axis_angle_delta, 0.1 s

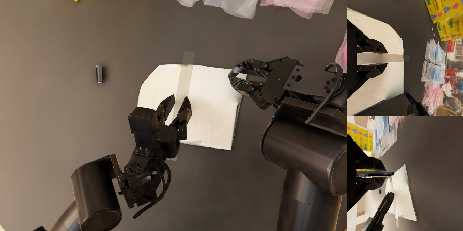R 455 -157 97, 36 66 -66, -88 47 0, 19. L 411 -5 20, 75 -11 -65, -15 -99 0, 30. Camera 292 -196 699, 12 29 -95, 4 -96 -28

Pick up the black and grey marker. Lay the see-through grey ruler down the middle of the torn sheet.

right position: 0.0 -0.1 0.2; rotation: -0.27 -0.32 -0.91 0.1; gripper: 0.0
left position: 0.2 0.1 0.2; rotation: 0.26 -0.88 0.40 0.5; gripper: 0.0
